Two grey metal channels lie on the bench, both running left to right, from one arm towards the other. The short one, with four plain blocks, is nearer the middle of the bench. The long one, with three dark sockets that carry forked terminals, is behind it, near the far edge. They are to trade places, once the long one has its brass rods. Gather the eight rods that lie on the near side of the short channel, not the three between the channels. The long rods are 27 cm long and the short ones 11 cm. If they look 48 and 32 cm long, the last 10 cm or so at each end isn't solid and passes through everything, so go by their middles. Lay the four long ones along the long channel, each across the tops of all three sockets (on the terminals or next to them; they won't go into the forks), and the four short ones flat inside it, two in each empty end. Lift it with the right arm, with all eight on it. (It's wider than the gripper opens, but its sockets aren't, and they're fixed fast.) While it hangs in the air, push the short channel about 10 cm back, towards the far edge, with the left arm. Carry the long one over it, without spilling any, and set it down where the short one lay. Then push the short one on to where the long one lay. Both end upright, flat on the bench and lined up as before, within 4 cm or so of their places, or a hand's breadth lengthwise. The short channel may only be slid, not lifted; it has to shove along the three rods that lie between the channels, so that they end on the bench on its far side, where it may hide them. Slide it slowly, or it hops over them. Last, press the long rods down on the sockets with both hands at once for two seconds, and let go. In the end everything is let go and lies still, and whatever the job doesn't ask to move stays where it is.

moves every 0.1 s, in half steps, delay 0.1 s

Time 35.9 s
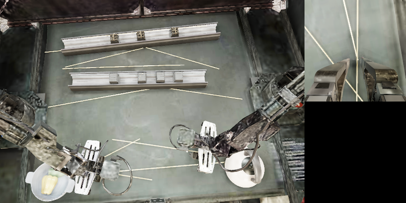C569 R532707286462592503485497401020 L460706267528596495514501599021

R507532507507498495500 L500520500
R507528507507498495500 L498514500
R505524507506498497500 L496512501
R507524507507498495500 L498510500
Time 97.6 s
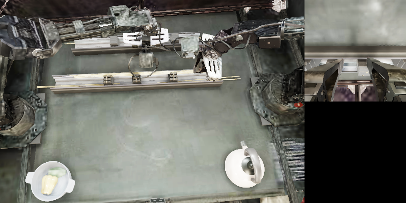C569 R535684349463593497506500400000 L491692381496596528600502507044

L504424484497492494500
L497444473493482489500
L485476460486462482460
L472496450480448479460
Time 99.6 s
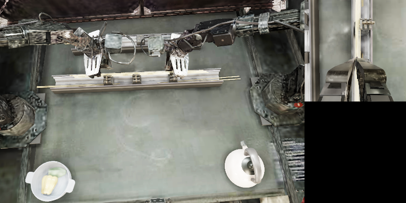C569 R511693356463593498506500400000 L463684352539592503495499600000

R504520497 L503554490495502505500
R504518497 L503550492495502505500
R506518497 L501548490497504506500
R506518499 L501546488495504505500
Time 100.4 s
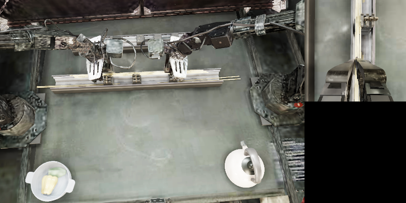C569 R510696356461592498506500400000 L464691352540592503494499600000

R508516499 L499532490495502505500
R508516497 L501530490495502505500
R506514497 L499530490495502505500
R508514497 L499520492497504506500
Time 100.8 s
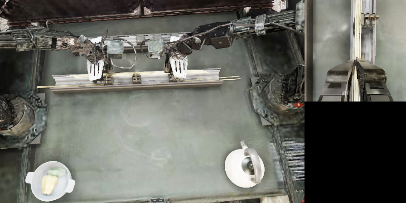C569 R510696356461592498506500400000 L464692351539592503494500600000

R508514497 L501516492
R508516497 L499514494
R508516497 L499514492
R508516497 L501514494
R508514497 L499514494
R508514497 L501514492
R508514497 L501514492
R508514497 L501514494
R508514497 L501514494
R508516497 L501514494
R508518497 L499514492
R508514497 L499514494
R508514499 L499512494
R508516497 L501514494
R508514497 L501514494
R508516497 L501514492
R508514497 L499512494
R508514497 L501512494
R508514497 L499512494
R508516497 L499514494
R508516497 L499514494
R508516497 L499514494
R508514497 L501514494
R508514497 L501514494
R508518497 L499514494
R508518497 L501512494
R508514499 L501514494
R508516497 L499514492
R508514497 L501514494
R504508499 L500504496
R500498500 L500496500
R500474500 L500472498
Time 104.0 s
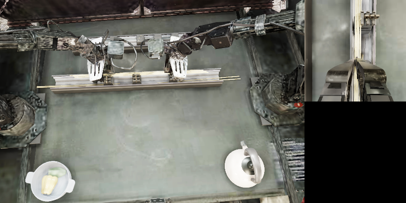C569 R510696356461592498506500400000 L464693351539592502494500600000

R500452500 L500446500
R509426495 L497422496
R517410492 L491408491
R550418472501498504540 L462418469505500495540
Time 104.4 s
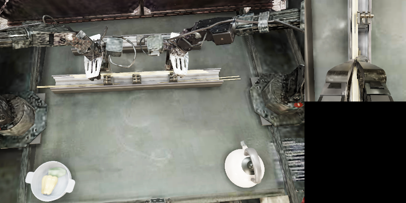C569 R512689355464593497506499400000 L462686350535594500495502600000

R578432455502498502540 L438430450503500494540
R591452445502498502533 L424452442502502498533
R592468443502496500513 L427466441500502500513
R568480458 L447480455
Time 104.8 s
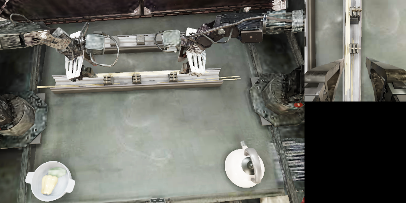C569 R524678349462593498505500400041 L451675343537593502494500600041

R548490470 L464486467
R526498483 L482494482
R516502488 L495498489
R507502493 L501500494
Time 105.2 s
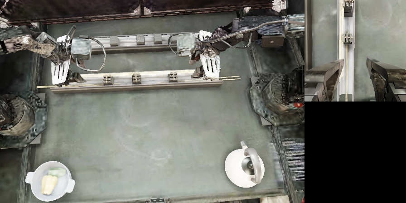C569 R531675346462593498506500400042 L445672338538593502494500600042

R507504493 L501502494
R505504493 L502502496
R505502495 L502502496
R503502494 L502502496
R502504496
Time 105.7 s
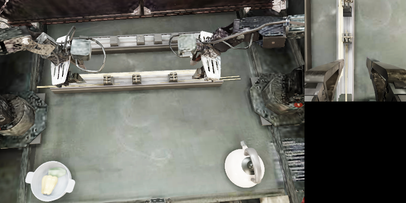C569 R531675345463593498506500400042 L445672338538593502495500600042

hold
hold
hold
hold
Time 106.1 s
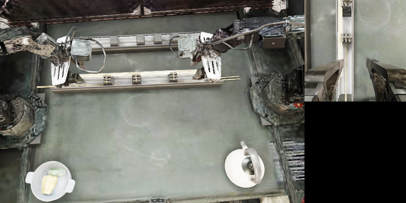C569 R532676345463593498507500400042 L445672338538593501495500600042

hold
hold
hold
hold
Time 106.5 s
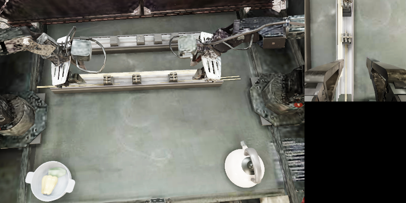C569 R532676345463593498507500400042 L445672338537593501495501600042

hold
hold
hold
hold
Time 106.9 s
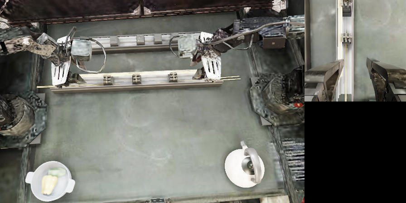C569 R532676345463593498507500400042 L445672338537593501495501600042

hold
hold
hold
hold
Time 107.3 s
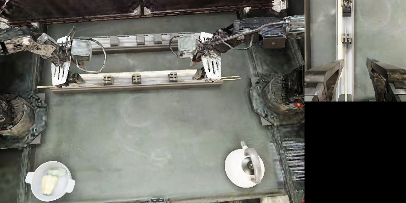C569 R532676345463593498507500400042 L445672338537593501495501600042

done
